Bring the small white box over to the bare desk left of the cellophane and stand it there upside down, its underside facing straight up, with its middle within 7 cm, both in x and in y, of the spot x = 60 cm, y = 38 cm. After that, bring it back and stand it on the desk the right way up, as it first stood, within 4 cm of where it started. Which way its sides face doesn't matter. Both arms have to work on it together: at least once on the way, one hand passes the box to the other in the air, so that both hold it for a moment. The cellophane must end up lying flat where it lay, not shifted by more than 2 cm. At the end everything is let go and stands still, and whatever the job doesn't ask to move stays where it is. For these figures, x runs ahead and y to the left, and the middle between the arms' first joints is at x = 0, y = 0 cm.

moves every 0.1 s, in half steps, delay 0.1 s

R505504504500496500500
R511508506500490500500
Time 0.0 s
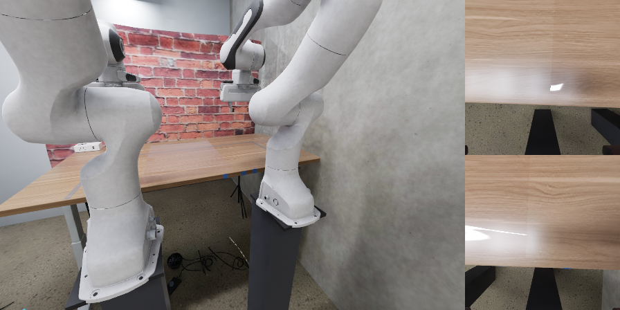C521 R512527466500600497593501538078e558441362 L396527417500600500592500539078e443441311

R520518513500480497500
R531526518500472497500
R545538526499464494500
R553546532499456494500
R560556537499450494500
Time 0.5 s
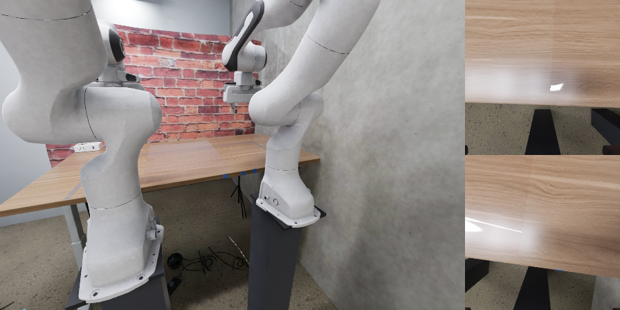C521 R516529468501600497587500550078e558440364 L396527417500600500592500539078e443441311

R564560538499446494500
R567564537499444494500
R567564537499442494500
R567562537499440494500
R567562537499440494500
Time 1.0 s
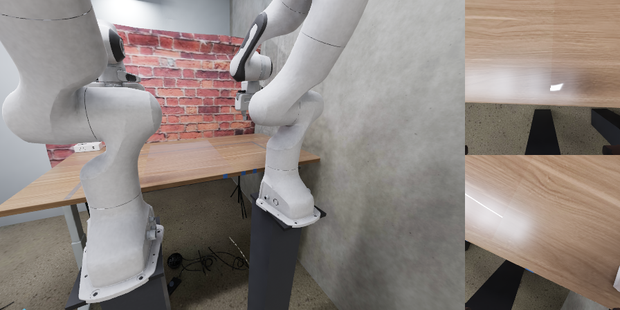C521 R527538475505600497566499575078e557438372 L396527417500600500592500539078e443441311

R568562536499440494500
R568562536499442494500
R568562536499442494500
R568562536499440494500
R568562536500440493500
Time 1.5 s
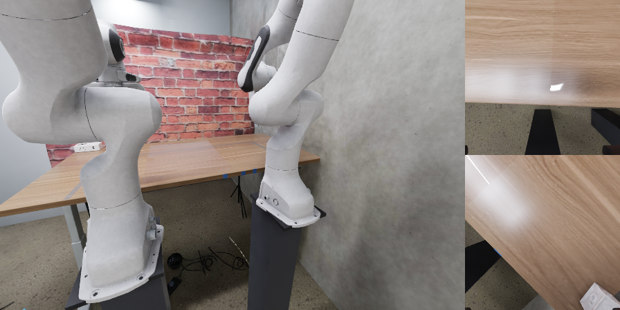C521 R538547481509600499535498594078e556436382 L396527417500600500592500539078e443441311

R569560539500440493500
R569560539499440492500
R570560540499442492500
R571558543499442492500
R571558545499442492500
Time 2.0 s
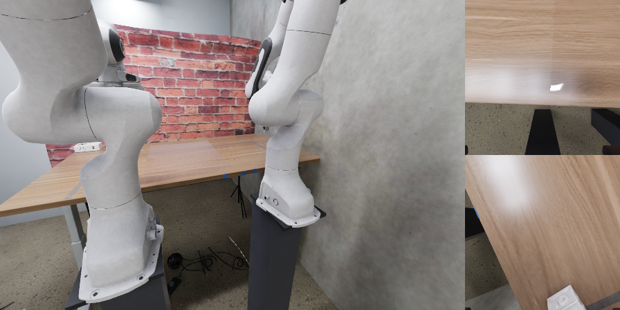C521 R549556487511599503500497600078e554435393 L396527417500600500592500539078e443441311

R569556544499442492500
R568556543499444492500
R561552538499448492500
R557548535499454492500
R552546534498460493500
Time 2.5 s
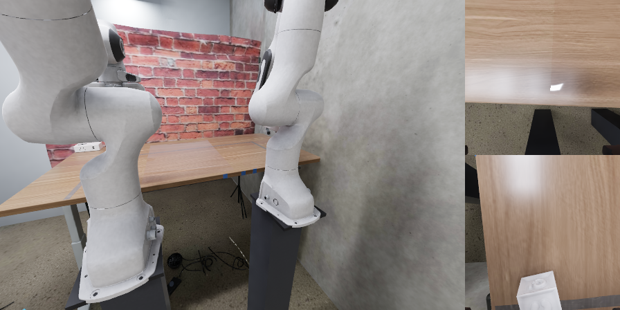C521 R560565494514599507467498594078e550436406 L396527417500600500592500539078e443441311

R549542531499466494500
R538534526500476497500
R534530521500484497500
R531526518500492500500
R528524516
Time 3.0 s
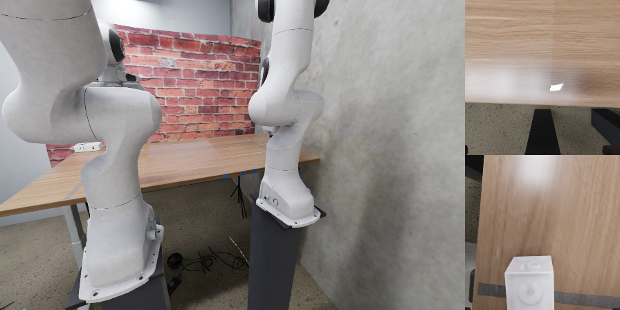C521 R566570498515599508451500587078e547438415 L396527417500600500592500539078e443441311

R525522516
R520520513
R518518513
R518518513
R518520513
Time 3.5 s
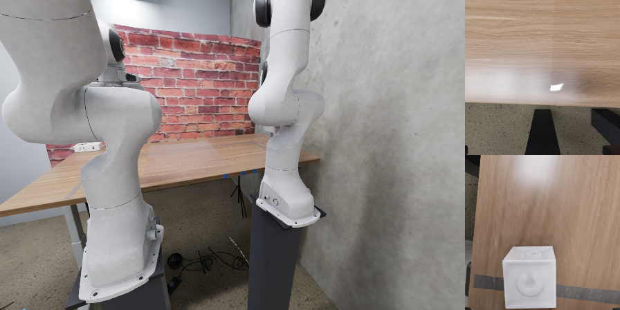C521 R569573499515599508450500587078e546440419 L396527417500600500592500539078e443441311

R516518512
R511516508
R507512508
R504510505
R504508505
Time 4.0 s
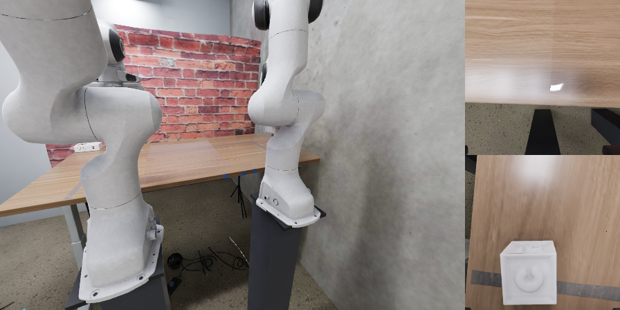C521 R571574500515599508450501587078e545440422 L396527417500600500592500539078e443441311

R505508504
R505506504
R503504502
hold
hold
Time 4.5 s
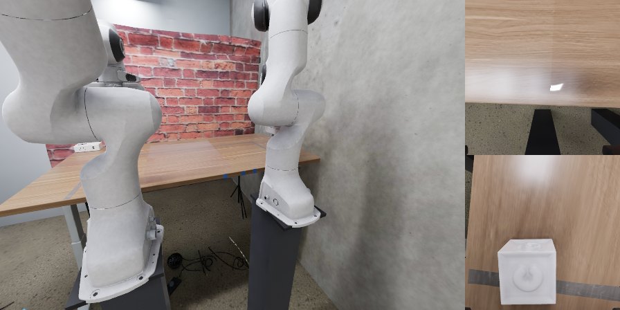C521 R572575501514599508450500587078e545441423 L396527417500600500592500539078e443441311

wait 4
R502512491
R502526484500498500500
R502550477
R503566472
R502562474
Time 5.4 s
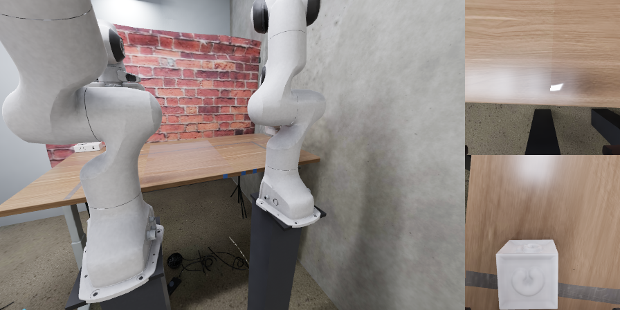C521 R572578500514599509449499586078e545442426 L396527417500600500592500539078e443441311

R503558482
R504550491
R505544496
R506538499
R506530502
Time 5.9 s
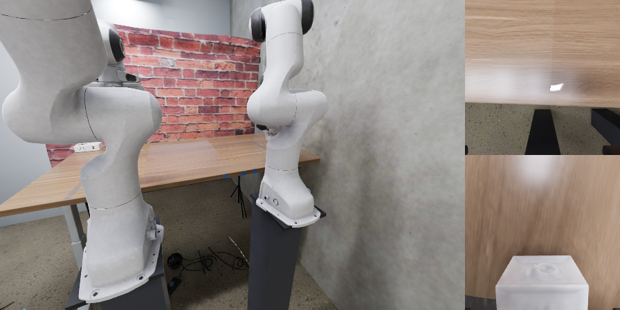C521 R573588497514599509449500586078e544447434 L396527417500600500592500539078e443441311

R505526504
R504522505
R504522505
R504522505
R504520505
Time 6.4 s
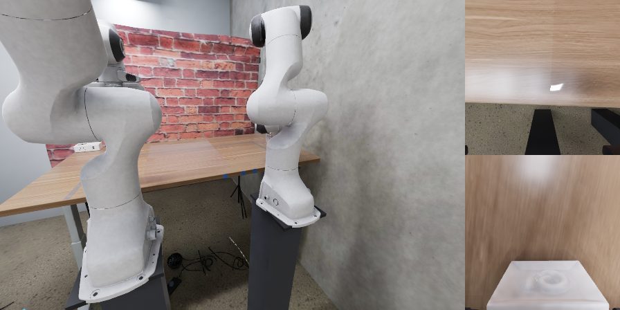C521 R573592497514599509449500586078e545449438 L396527417500600500592500539078e443441311

R504514505
R501508506
R499504504501498498495
R499500504501498498495
R499500502500498500491
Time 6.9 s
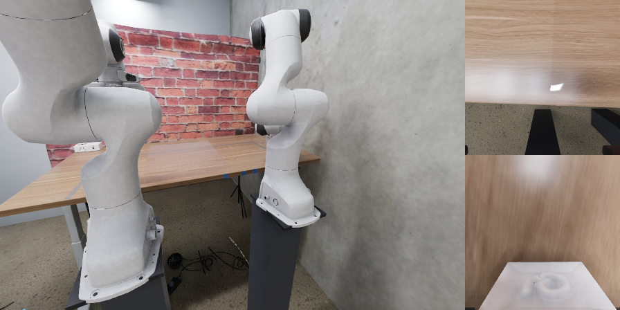C521 R574594498514599509449500586071e545451440 L396527417500600500592500539078e443441311

R499500502500498500491
R500500500500500500495
R500500500500500500491
R500500500500500500491
R500500500500500500491
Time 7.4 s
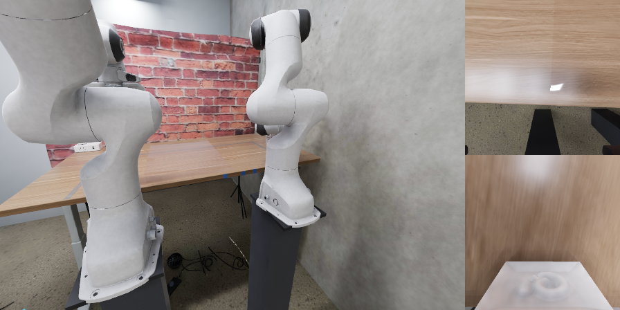C521 R574594498514599509448500586052e545451440 L396527417500600500592500539078e443441311

R500500500500500500491
R500500500500500500495
R500500500500500500495
R500500500500500500495
R500500500500500500506
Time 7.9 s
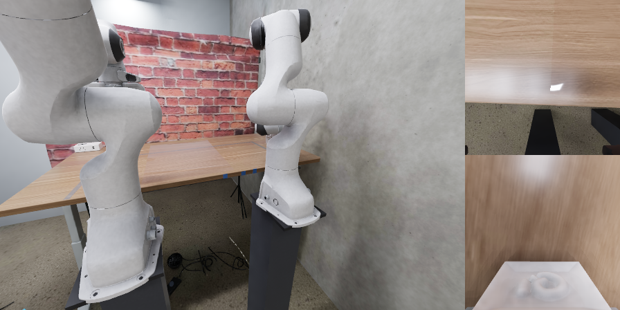C521 R574594498514599509448500586050e545451440 L396527417500600500592500539078e442441312

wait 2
R496486499 L505504506501500496500
R493472500 L510506513504500491500
R480448497 L521514526508500483500
R464426495498500503500 L530520540512500474500
R441414489490502513500 L539530554515502464500
R420410480485504524500 L542538564517502458500
R435428477488504523500 L531534553511502468500
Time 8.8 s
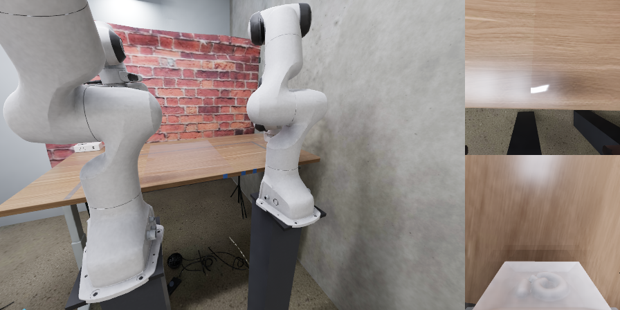C521 R570588500513599508448500585050e544448435 L401529421512599506591487539078e439440313

R432432474487504528500 L530536560513502465500
R431438471483504532500 L536536569514500461500
R423438470480504537500 L546538579519500454500
R416434475479502539500 L550544584519502452500
R412430482480502540500 L548546586520502450500
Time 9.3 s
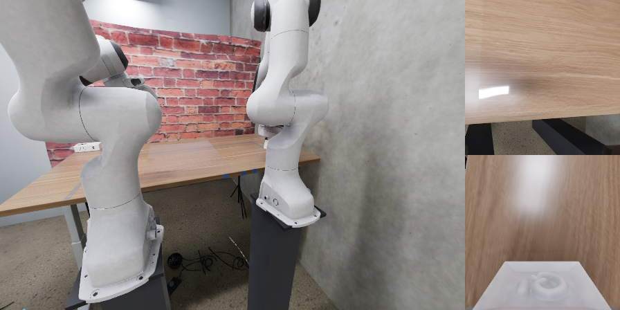C521 R556579498496600499451499587050e545442424 L410534431536592517584460536078e431437321

R410432483480500540500 L546548589519502452500
R409436485480502540500 L543550589520500453500
R408440484480502540500 L543550589520500453500
R408444484480502540500 L546552589520502453500
R405448484480502540500 L546550589520502453500
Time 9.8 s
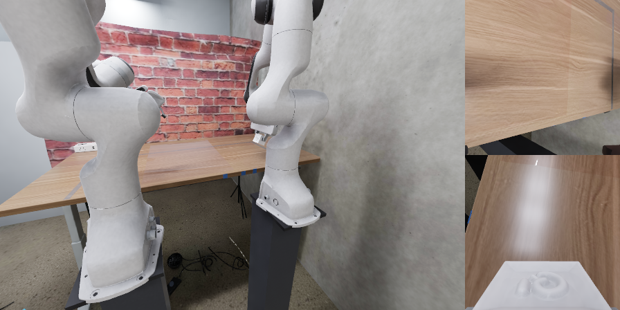C521 R540570497473596488453498588050e544439418 L421540444563572529566431529078e424435339

R402452484480500540500 L545550591520502453500
R399456485480500540500 L545550591520502453500
R399460485480500540500 L545552591520502453500
R396466485480502540500 L545552591522502454500
R397474488480500540500 L542554588522502454500
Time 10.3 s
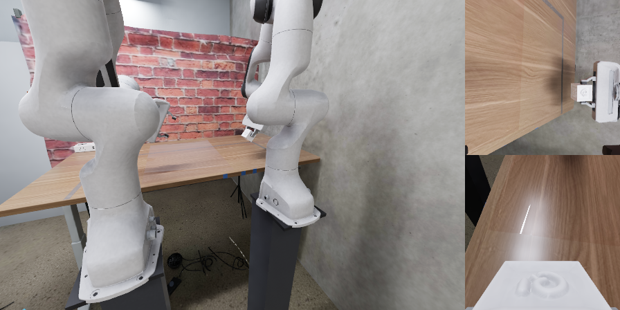C521 R523563495452585478455497589050e543439418 L431545457582544536540410519078e423438362

R394480488479500539500 L541554585521502456500
R394486491479500539500 L539552581520502460500
R393490493477500540500 L537548577519500462500
R393492493477500540500 L533544569516500465500
R393492493479500542500 L529538561517500468500
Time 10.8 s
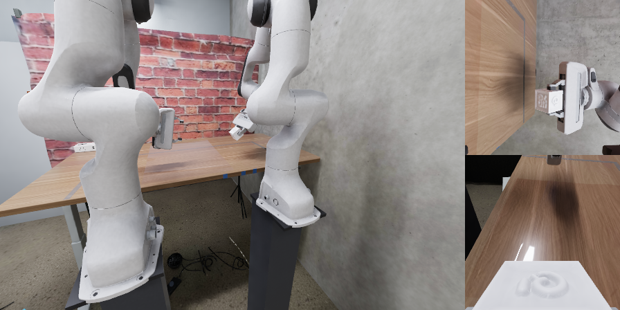C521 R505560493434569471457497590050e541441423 L439552470590517540515401507078e423447383

R396492492480500540500 L525536556513500475500
R396492492480500540500 L525534556510500480500
R396490492480498540500 L522530551508500486500
R395490494479498542500 L521526546506500492500
R395490494479498542500 L513518532505500494500
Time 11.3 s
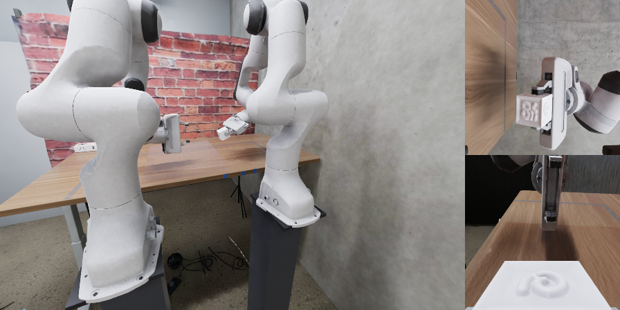C521 R487560492419548465460498591050e539445431 L445556478592503540502400502078e423455395

R399490495479500539500 L506512522
R426490495486498529500 L501508516
R435490497488498526500 L499508512
R442486497489498524500 L498508509
R448484496489498522500 L500508507
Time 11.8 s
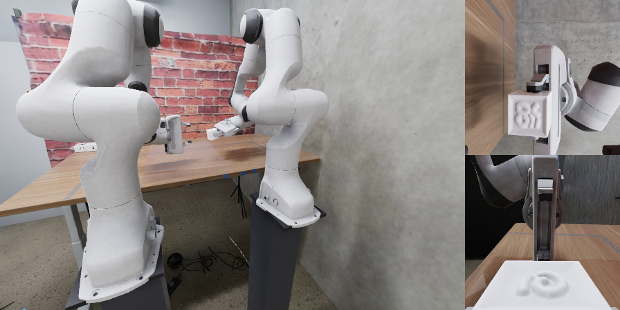C521 R472561491412529462461500592050e536451439 L446557480592501540501400501078e423457397

R451486496491498518500 L501506506
R456488495494498515500 L500504503
R461486496495498514500
R465486494494498511500
R472486494496498509500
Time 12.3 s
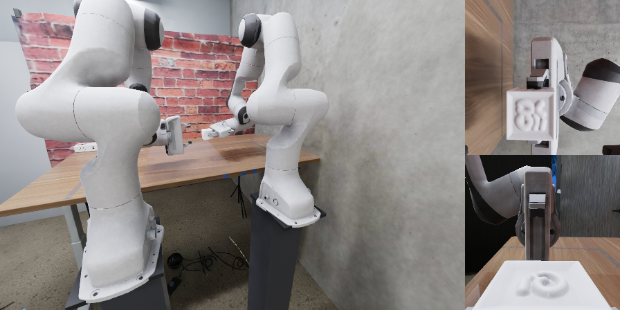C521 R465560491410522462461500592050e535453442 L446559481592500540500400500078e422459399

R473486493496498509500
R473486493497496508500
R472486494497496508500
R475486494498496506500
R479486494498498506500
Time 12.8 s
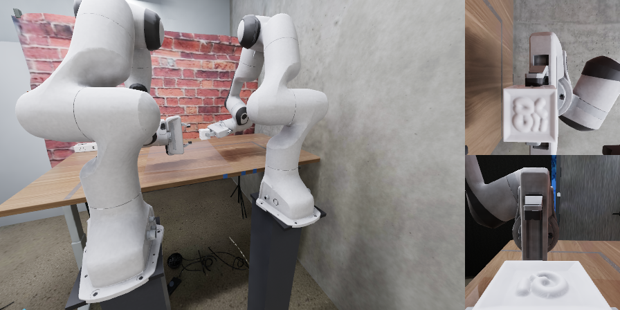C521 R462560491410520462461500592050e534454443 L446559481592500540500400500078e422459399

R485486494496498505500
R489488494
R489488494
R489488494
R491488496
R495492496
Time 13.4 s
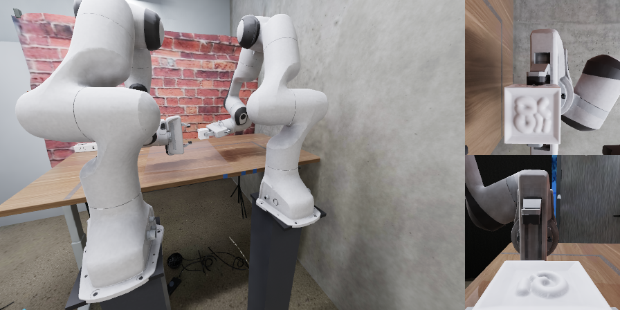C521 R460560491410518461461500592050e533454443 L446559481592500540500400500078e422459399

R498494499
R502498501
R503498502
R503500502
hold
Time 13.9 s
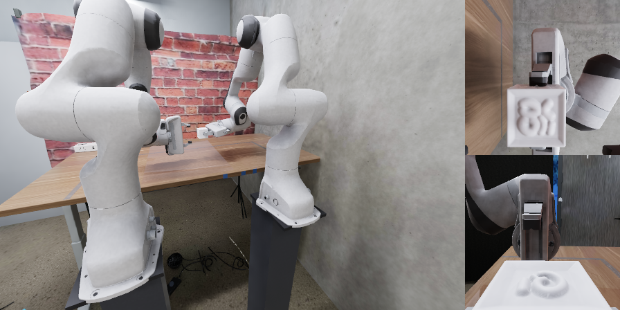C521 R460559490410517461460500592050e533454443 L446558481592500540500400500078e422459399

hold
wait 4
L510502510
L517502520
L537504537
L549506549
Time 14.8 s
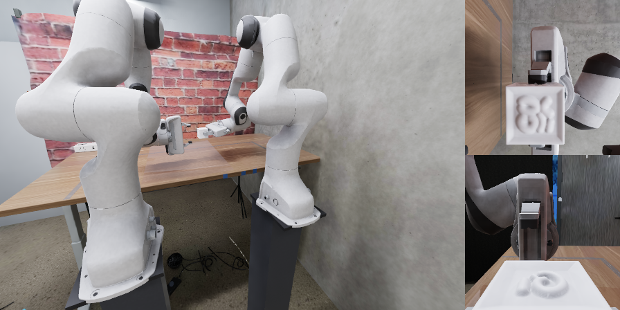C521 R460559490410517461460501592050e533454443 L447558481592499540499400500078e423459399

L546508549
L547510547
L541514543
L536516539
L533518537
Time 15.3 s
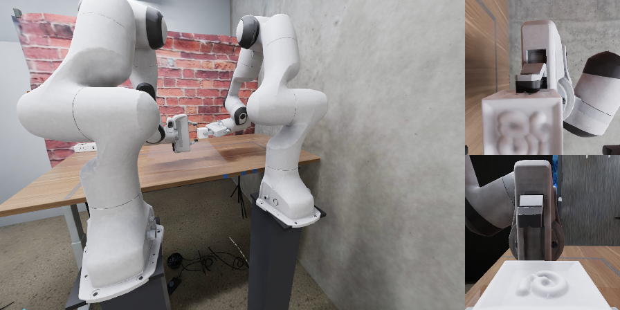C521 R460559490410517461460501592050e533454443 L454557486592499540500400498078e425459399

L527520535
L525520533
L523518532
L523518532
L526518532
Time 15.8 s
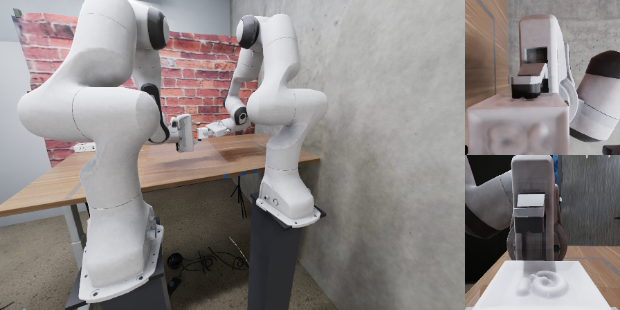C521 R460559490410517461460501592050e533454443 L458557488592499540500400498078e426459400

L520518530
L515518526
L511518526
L508518523494500501495
L508518523494500501495
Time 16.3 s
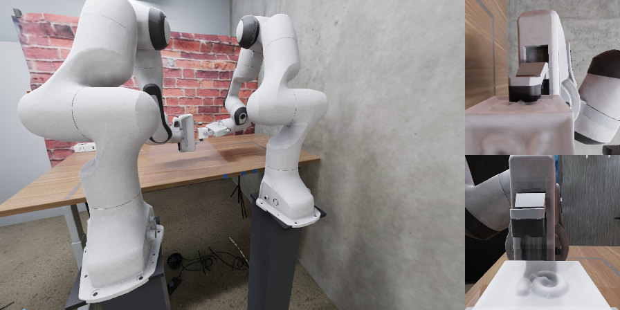C521 R460559490410517461460501592050e533454443 L460557489592499540500400498076e427460400

L508516523494500501491
L507514520496500499491
L506512515497500500495
L503506510498500499491
L500500503500500500491
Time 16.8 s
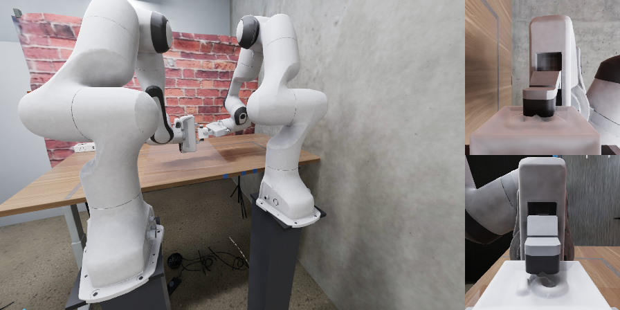C521 R460559491410517461460501592050e533454443 L461559491592500540500400500058e428462402

L497498500500500500491
R499498494 L497500498500500500491
R499498494 L497500498500500500495
R499498494 L497500498500500500495
R499498494 L497500498500500500495
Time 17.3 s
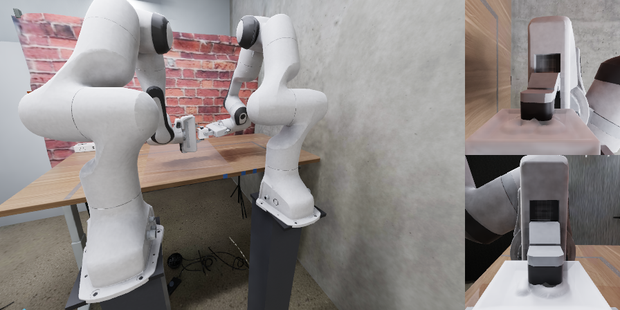C521 R460559491410517461461501592051e533454443 L462559492592500540500400500050e428462402

R499498494 L497500498500500500506
R499498494 L497500498
R499498494 L497500498
R499498494 L497500498
R499498494 L497500498
R499498494 L497500498
R499498494 L497500498
R499498494500498500528 L497500498
R501498496500498500528 L497500498
R501500498500500500520
R505502504 L502498497
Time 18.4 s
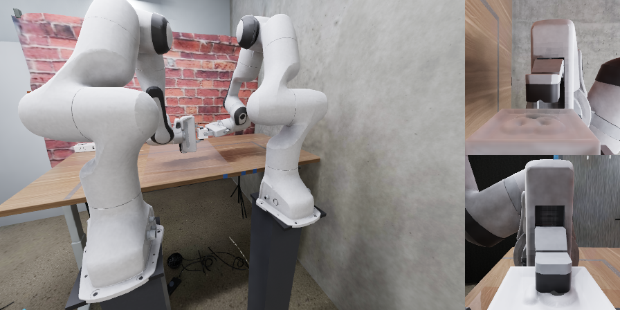C521 R459558490410516460460501591079e532454443 L461559492592500540500400501050e428462402

R506502505 L505496496
R505502506 L505496496
R505502506 L505496496
R505502506 L505496496
R516500509 L492496491
R525498513 L476496485
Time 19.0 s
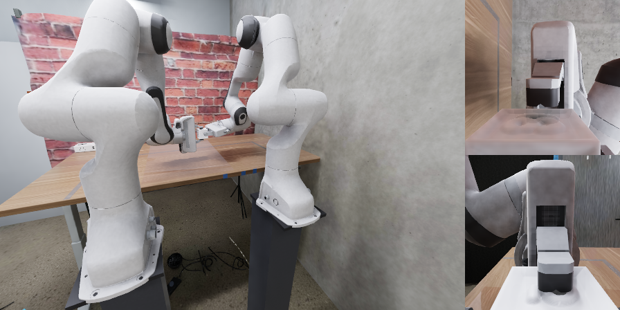C521 R459559490410516460460501592076e533454443 L461560492592500540500400501050e427462402

R540496520 L451498476498500506500
R553494522 L429498467496500512500
R559494524 L411496462493500520500
R559494524 L404492458490498527500
R552498524 L403492460486498532500
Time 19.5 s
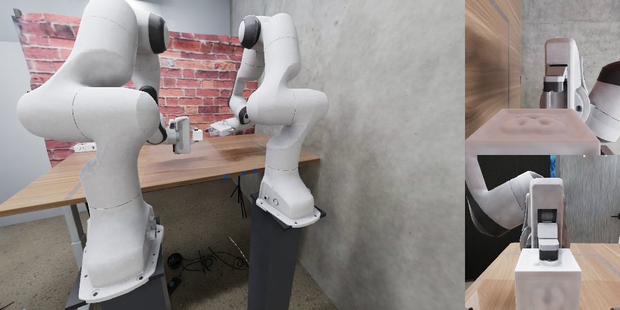C521 R467559493409518462462501592076e535454443 L452562489592507539506400503050e425461401

R543500522 L404492461485498534500
R533502519 L406496465485498534500
R525502516500494503500 L407500468485498534500
R513504512500494503500 L405504470484496535500
R506504509499494504500 L407506471484496535500
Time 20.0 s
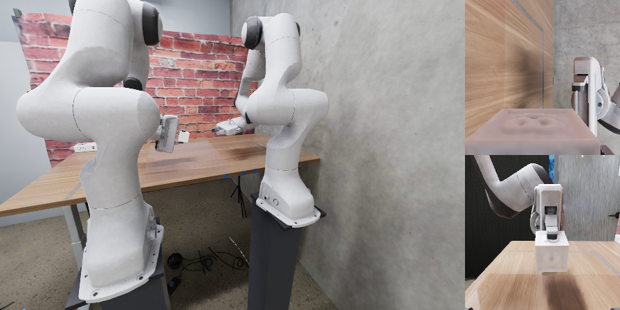C521 R476558496409519463462500593076e538454443 L434563484588529537527404511050e423456396

R500504507499496504500 L406506472484498535500
R500504507499496504500 L406506472485498534500
R500506507 L406508475485498534500
R500506507 L405508477485498534500
R500506507 L404508481484498535500
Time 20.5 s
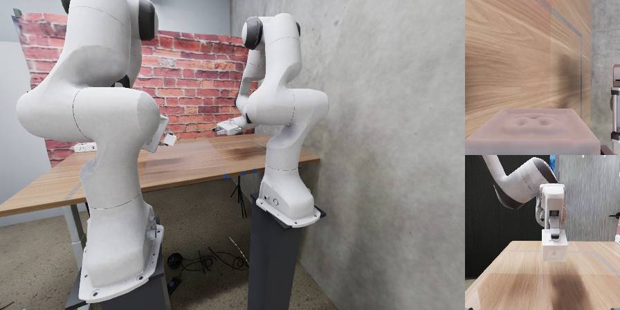C521 R476558496409518462462500592076e538454444 L417566479579551534547414520050e421453393

R500506507 L403508483484498535500
R499506504 L404508486484498535500
R499504502 L404508486485498534500
L404508486485498534500
L404510486484498535500
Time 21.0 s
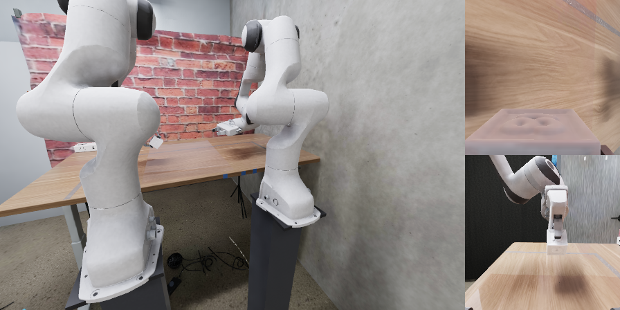C521 R476559497409517461460500592076e538456446 L399569476566570528564428527050e420453391

L404512486484498535500
L402514487484498535500
L402518487484498535500
L401522489483498537500
L400524488483500537500
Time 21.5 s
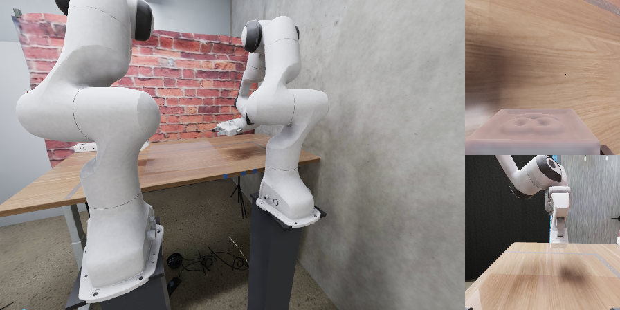C521 R476559498409517461460500592076e538456446 L381570472550584522577446533050e419453391

L400526490483500537500
L398524489483500537500
L397524491481498538500
L398526489481498538500
L398526489481498538500
